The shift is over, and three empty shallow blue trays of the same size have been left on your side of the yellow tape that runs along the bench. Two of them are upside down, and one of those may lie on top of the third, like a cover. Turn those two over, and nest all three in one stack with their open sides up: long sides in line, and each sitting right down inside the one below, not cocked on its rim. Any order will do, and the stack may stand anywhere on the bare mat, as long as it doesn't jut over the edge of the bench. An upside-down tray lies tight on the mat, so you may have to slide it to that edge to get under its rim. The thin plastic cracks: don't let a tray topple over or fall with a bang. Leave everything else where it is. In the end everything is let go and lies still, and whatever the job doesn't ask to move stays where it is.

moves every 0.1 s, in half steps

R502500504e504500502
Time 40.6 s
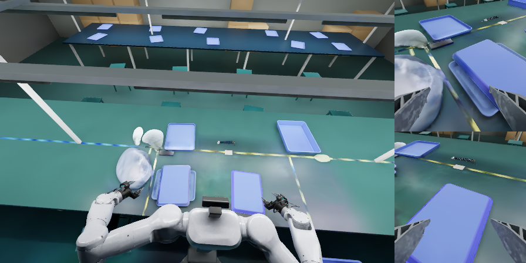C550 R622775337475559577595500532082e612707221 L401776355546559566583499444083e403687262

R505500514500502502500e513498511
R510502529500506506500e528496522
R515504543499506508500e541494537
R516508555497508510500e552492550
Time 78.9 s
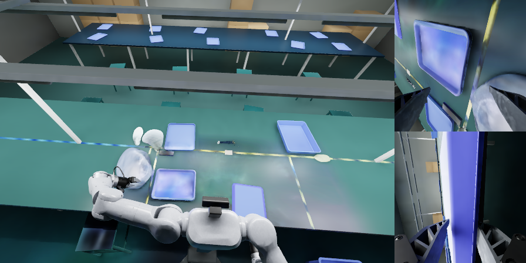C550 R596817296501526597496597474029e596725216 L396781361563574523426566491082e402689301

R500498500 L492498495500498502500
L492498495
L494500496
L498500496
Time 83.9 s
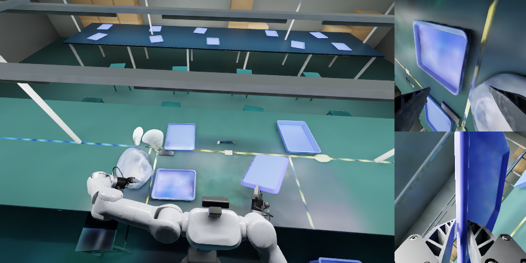C550 R604752348521472594564577508011e599733221 L394781361562575523425566490082e402688301

R506482526505508488490
R504480528505508486490
R501488520503504492490
R499488520503504492490e474528506
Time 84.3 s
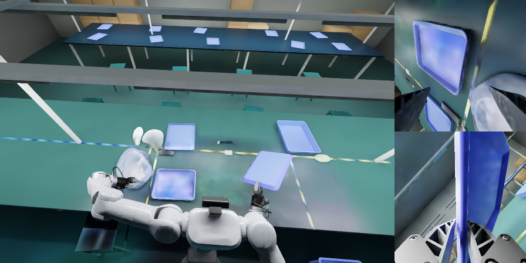C550 R604750353523469592570571507011e597738223 L394781361562575523425566490082e402688301

R502488524501506488490e469534508
R510482525503510488490
R506482526503508486490
R502484528505508488490
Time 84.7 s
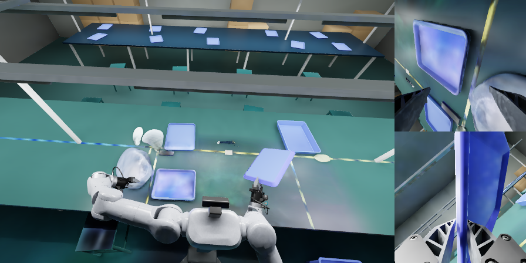C550 R605747358525466591577564503011e594744226 L394781361562575523425566490082e402688301

R501490518503504492490e479528514
R501488518503504492490e477526514
R506486522503508488490
R504484528503508488490
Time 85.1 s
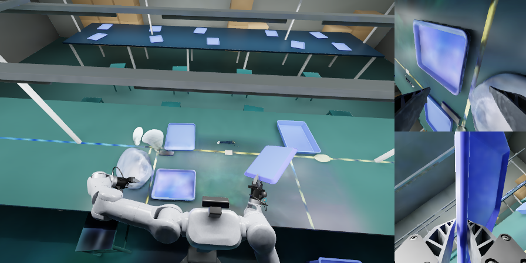C550 R606745362526464589582558500011e591749229 L394781361562575523425566490082e402688301

R502486528503508488490
R502484528503506488490
R501488520501504492490
R501488520501504492490
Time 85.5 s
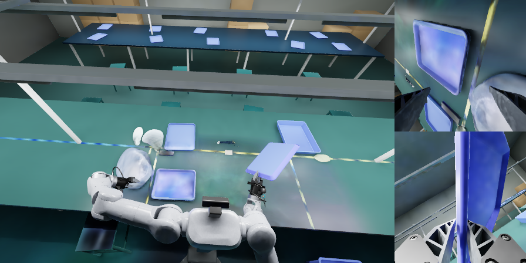C550 R607743367527461588586551497011e591753234 L394781361562575523425566490082e402688301

R502488524503506488490
R502486528503508486490
R502486528503508488490
R502484528503506488490
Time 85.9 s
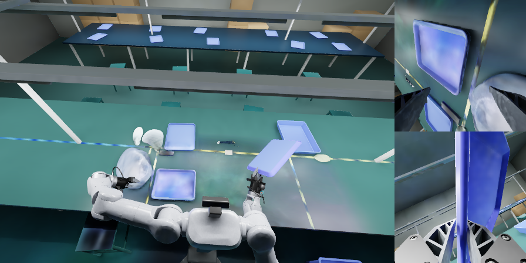C550 R607741371527458587590544493011e590757238 L394781361562575523425566490082e402688301

R501490520501504492490
R501490520501504492490
R500488524503506490490
R500484528503508488490
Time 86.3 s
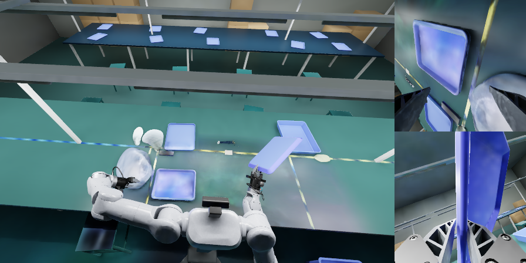C550 R608739375528455585592537489011e589760243 L394781361562575523425566490082e402688301

R502486528503508488490
R502486528503506488490
R501490520501504492490
R499488520501504492490
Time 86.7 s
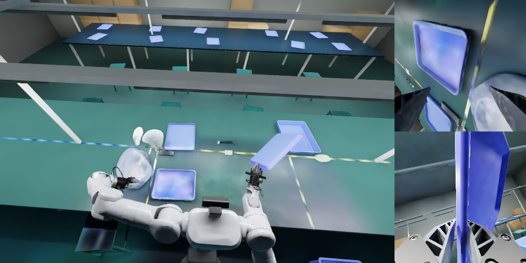C550 R608737381528452583595528485011e589763249 L394781361562575523425566490082e402688301

R500488524501506488490
R502486526503506488490
R502488524503506490490
R502488522501506492490
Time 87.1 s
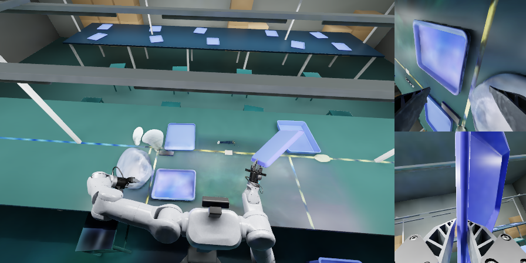C550 R609735385527449582596521481011e588765254 L394781361562575523425566490082e402688301

R499490520501504492490
R499492516502504494490
R499492514502504494490
R499492514502502494490
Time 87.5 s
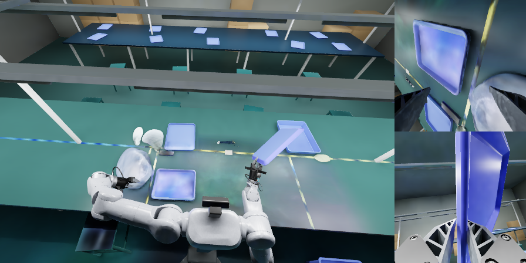C550 R609734388527448581596516478011e588767258 L394781361562575523425566490082e402688301

R499492514502502494490
R499492514502504494490
R499492512502504494490
R499494510
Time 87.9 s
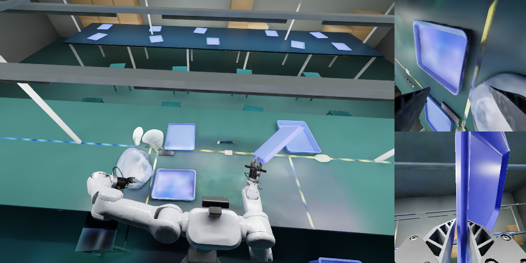C550 R609733390527446580596512476011e588767261 L394781361562575523425566490082e402688301

R499496510502502496490
R499496510
R499494508502502498490
R499494508500502496490
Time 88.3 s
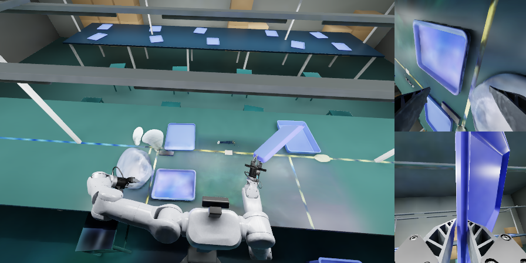C550 R610732392527445579596510474011e588768263 L394781361562575523425566490082e402688301

R499494510
R499494510502502496490
R499494508502502494490
R499494508
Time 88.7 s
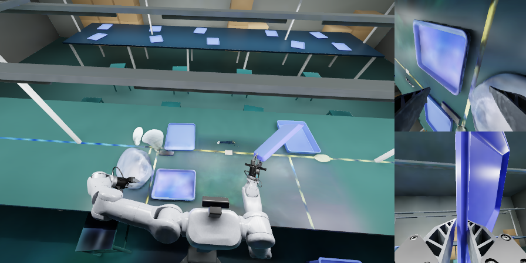C550 R610732393526445579596508473011e588768265 L394781361562575523425566490082e402688301

R499494508502502496490
R499494510
R499494508
R498496504
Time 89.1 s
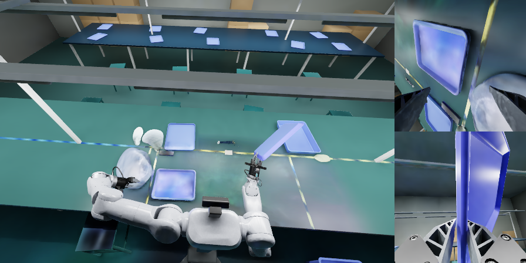C550 R610731394526444578596506472011e588768266 L394781361562575523425566490082e402688301

hold
hold
R496498500
R496498500
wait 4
R486496505500498496490e502500504
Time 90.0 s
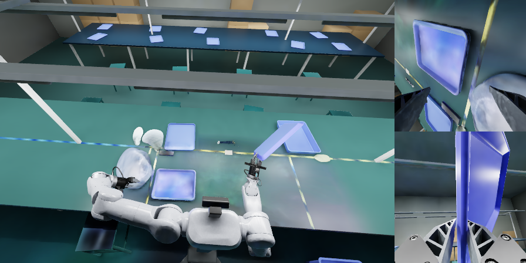C550 R609731395526444579596506472011e588768267 L394781361562575523425566490082e402688301

R449486518501490486490e505500512
R396478530502478474490e508500523
R346474538503466464490e511500533
R304476533505458454490e515498543
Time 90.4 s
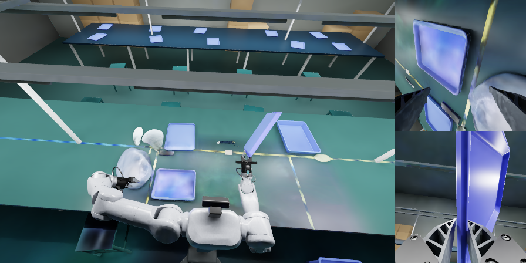C550 R589727400504440580598489487011e589769270 L394781361562575523425566490082e402688301

R271484519506454443490e518496551
R249504499509448433490e520494559
R242532477510446425490e521490563
R254564452512448419490e523486564
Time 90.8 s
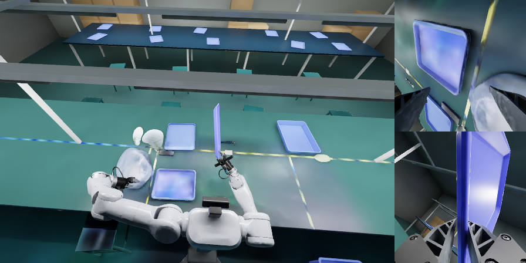C550 R529731398439453564573436522011e593767283 L394781361562575523425566490082e402688301

R278596432516450415490e523482564
R316626421518452412490e523478562
R360648418518456412490e523476560
R408660425520462414490e522474557
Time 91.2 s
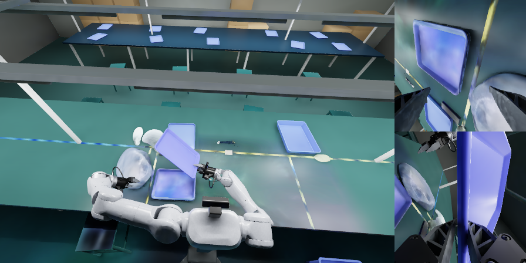C550 R493761380405501533509404526011e597763295 L394781361562575523425566490082e402688301

R453662439520466420490e520472551
R489650455519472426490e517474545
R514630471519478436490e517476537
R527602484516484449490e514478529
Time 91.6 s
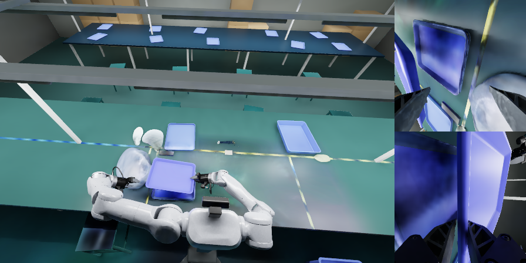C550 R491791371413546517455411509010e600758303 L394781361562575523425566490082e402688301

R530574494513490461490e512484521
R520540499508494479490e507490512
R508512501502498494490e504496504
R504502502
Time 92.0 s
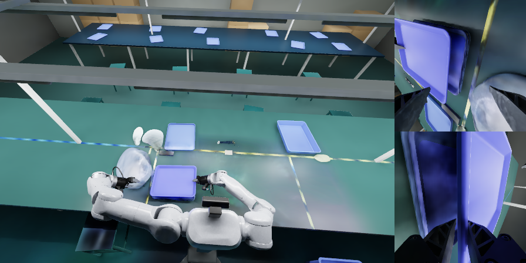C550 R494799370419557516443418502010e601756306 L394781361562575523425566490082e402688301

hold
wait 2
R498512500
R498524498
R496532494500500498490
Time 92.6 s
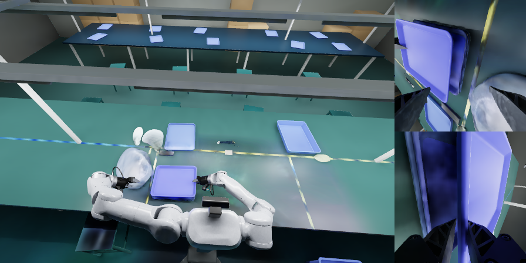C550 R494802370420557517442418502010e601756306 L394781361562575523425566490082e402688301

R494530494
R492528495502500500490
R494522496
R496520494
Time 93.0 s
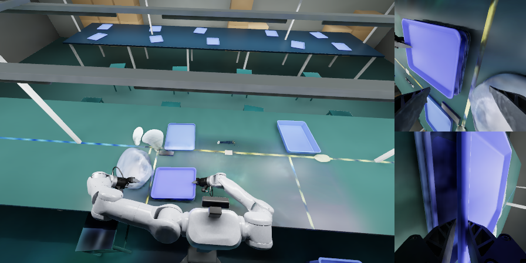C550 R493807370420557517442419501010e600758305 L394781361562575523425566490082e402688301

R498518498
R498520498
R498520498
R496508496497500490514
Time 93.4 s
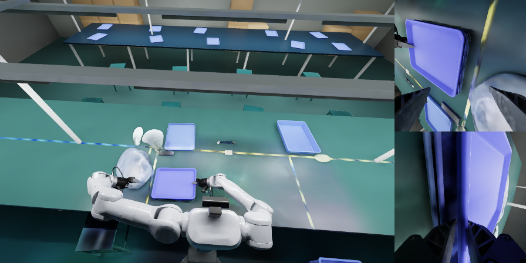C550 R494811370421559517441420502011e599758305 L394781361562575523425566490082e402688301

R494498496497500480513
R494488498501498482510
R502490500501498486500
R512490499501500492500
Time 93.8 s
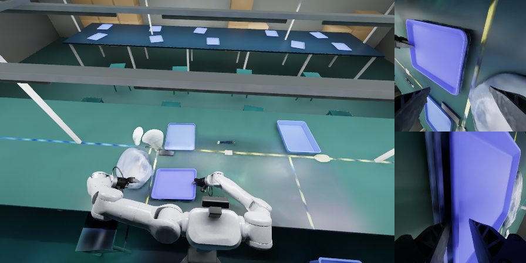C550 R494810369428568516431427502023e597757307 L394781361562575523425566490082e402688301

R500500500500500500500
R500500500500500500500
hold
hold
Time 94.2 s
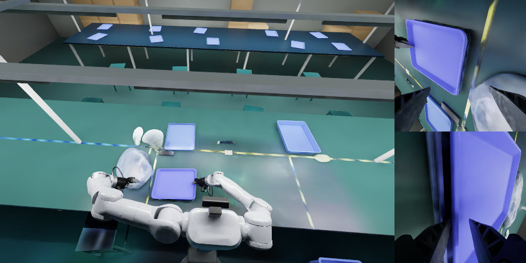C550 R494809369429568516431428502023e598757308 L394781361562575523425566490082e402688301

hold
R506496500
R514494499
R524494500
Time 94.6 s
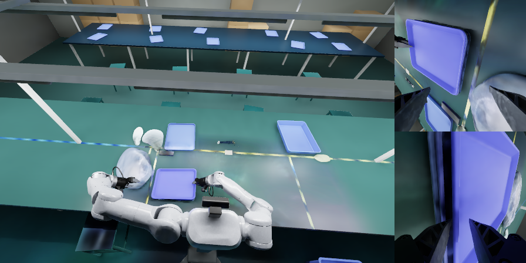C550 R496808369428568516431427501023e599757307 L394781361562575523425566490082e402688301

R530496500
R520500499
R524488498
R534474497
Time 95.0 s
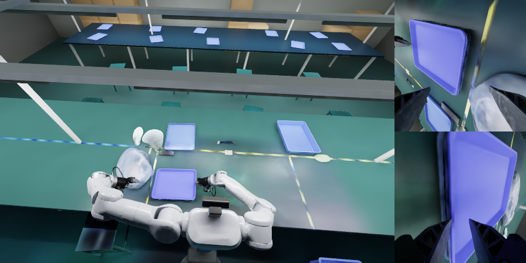C550 R500805369428568516432427501023e602755306 L394781361562575523425566490082e402688301

R522472500499502490500
R502472502499502480500
R478476504501500486500
R468490502501498490500
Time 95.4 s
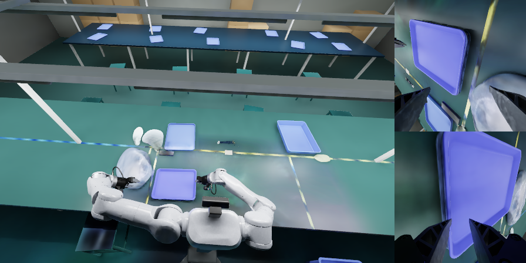C550 R501801369436575516424435503023e602754309 L394781361562575523425566490082e402688301

R472510498500498494500
R474516502
R488516501
R490518499
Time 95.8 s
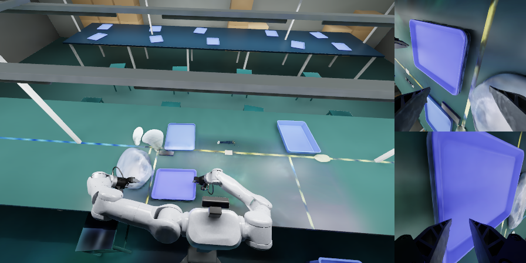C550 R496803369436576516424435502023e598755311 L394781361562575523425566490082e402688301

R490526501
R490532499
R492532497
R494530496
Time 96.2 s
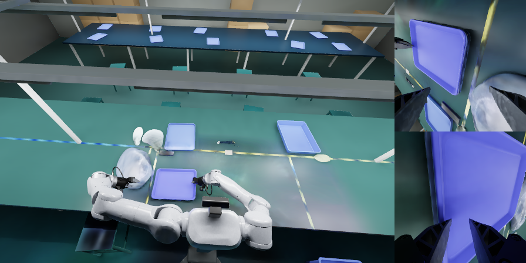C550 R494807370436575516424435502023e596756311 L394781361562575523425566490082e402688301

R494528496
R496522498
R502520496
R514490495
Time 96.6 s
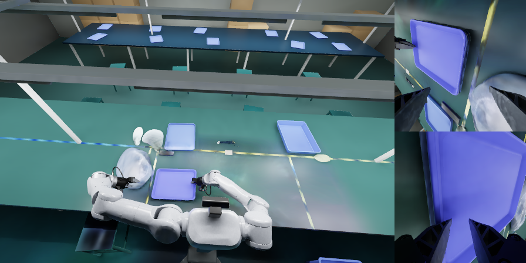C550 R493809369436575516424435502022e595756311 L394781361562575523425566490082e402688301

R526460494
R546442495500502500510
R562442491500504502510
R583448486500504504522
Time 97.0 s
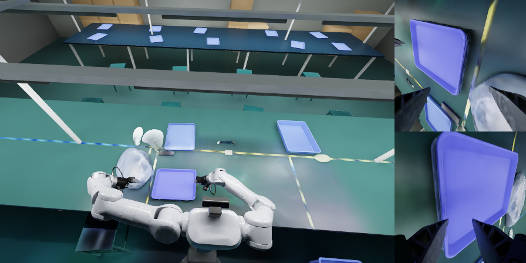C550 R500799367435575516425434503032e602754310 L394781361562575523425566490082e402688301

R597450479498506504518
R605454476498506502525
R603454476498506502518
R603454478498506502525
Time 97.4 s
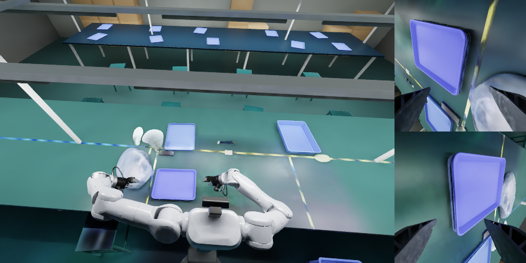C550 R520785362431571517429430507069e619744299 L394781361562575523425566490082e402688301

R605454478498506502518
R567478487498504500509
R530502496
R506504498
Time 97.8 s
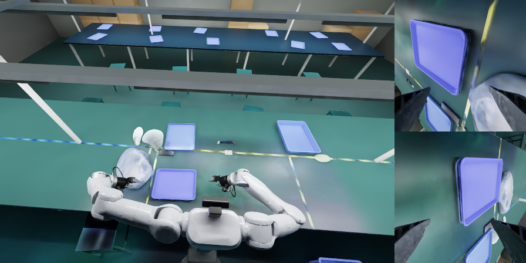C550 R530781360431570517430429509081e628736292 L394781361562575523425566490082e402688301

R502502500
hold
hold
hold
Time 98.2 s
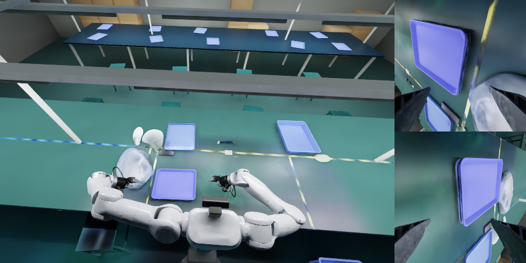C550 R530781360431570517430429509081e628736292 L394781361562575523425566490082e402688301

hold
hold
hold
hold
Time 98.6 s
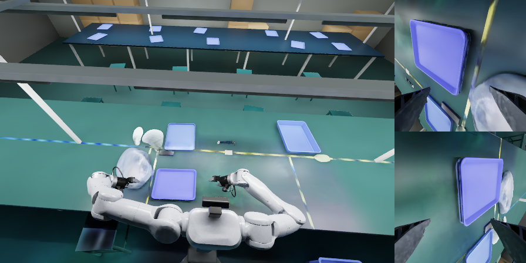C550 R531781360431571517430429509081e628736292 L394781361562575523425566490082e402688301

hold
hold
hold
hold
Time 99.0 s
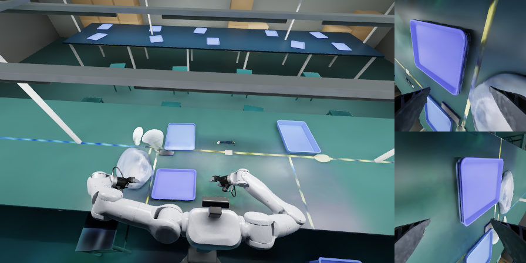C550 R531781360431571517430429509081e628736292 L394781361562575523425566490082e402688301

done
